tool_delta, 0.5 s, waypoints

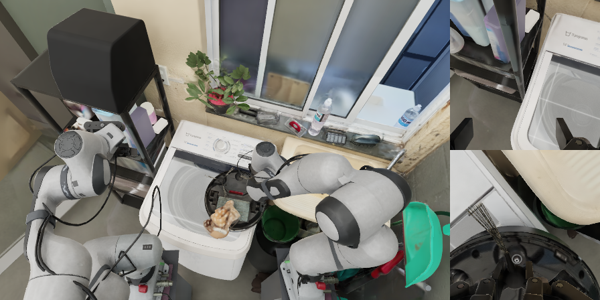R 162 1132 532, 4 100 9, 54 5 -84, 25. L -387 844 516, -1 88 47, 100 1 2, 88. Camera 1438, 0 85 53, 100 -1 0

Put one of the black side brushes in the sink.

R694559523488512545475
